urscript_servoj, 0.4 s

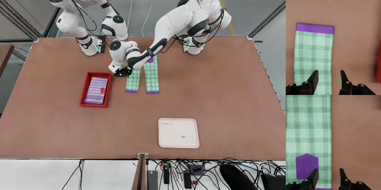R joints 70 -1 1 -155 0 155 71, 130 -141 85, 0 0 -100, 1 -100 0, 46. L joints -46 53 -26 -69 23 117 -73, 356 -142 104, 0 -1 -100, 0 -100 1, 46. Camera 825 23 939, -33 -1 -94, 0 100 -2
servoj([1.2267, -0.0256, 0.0097, -2.7117, 0.0027, 2.7014, 1.2443]) # right
rq_move(124) # right
servoj([-0.7986, 0.9288, -0.4593, -1.2012, 0.4069, 2.0412, -1.2684]) # left
rq_move(124) # left

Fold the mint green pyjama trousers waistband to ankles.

servoj([-0.8078, 0.9763, -0.4429, -1.1516, 0.4149, 2.0286, -1.2616]) # left
